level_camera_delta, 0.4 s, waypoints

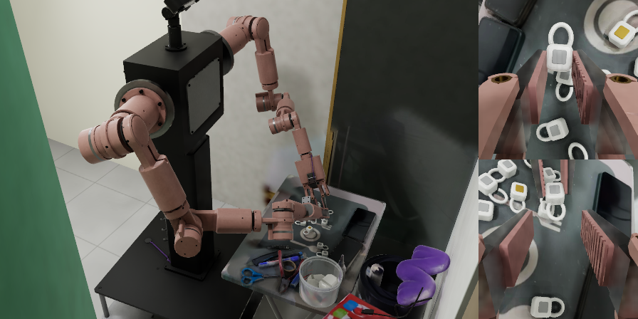R 267 1038 1175, 46 65 61, 89 -41 -23, 35. L 289 1060 1236, 29 82 -50, -93 37 7, 18. Base. Camera 1124, 0 57 82, 100 0 0

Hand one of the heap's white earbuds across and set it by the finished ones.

R500500500500500500501 L494489491502510497494 B499500500
